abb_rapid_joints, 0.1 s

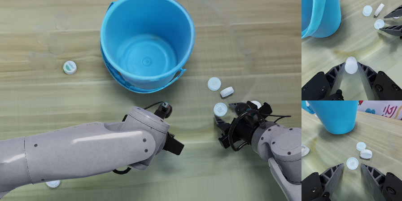R joints -119 -56 87 -112 16 32 18, 340 -193 25, 60 36 -71, 51 -86 0, 44. L joints 37 -60 2 -112 -119 37 70, 297 -21 54, 21 -15 -97, -57 -82 0, 32. Camera 100 15 1097, 26 -3 -97, -12 -99 0
T_ROB_R: MoveAbsJ [-119.4,-55.9,87.0,-112.1,15.6,31.5,17.8], vmax, fine, tool0;
T_ROB_R: g_MoveTo 44.2;
T_ROB_L: MoveAbsJ [36.6,-60.3,1.7,-111.7,-119.2,37.0,70.1], vmax, fine, tool0;
T_ROB_L: g_MoveTo 32.2;

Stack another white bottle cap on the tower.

T_ROB_R: MoveAbsJ [-118.0,-56.5,85.9,-110.9,15.1,31.3,17.4], vmax, fine, tool0;
T_ROB_R: g_MoveTo 44.5;
T_ROB_L: MoveAbsJ [36.6,-60.9,1.8,-110.6,-118.6,37.0,69.5], vmax, fine, tool0;
T_ROB_L: g_MoveTo 25.1;
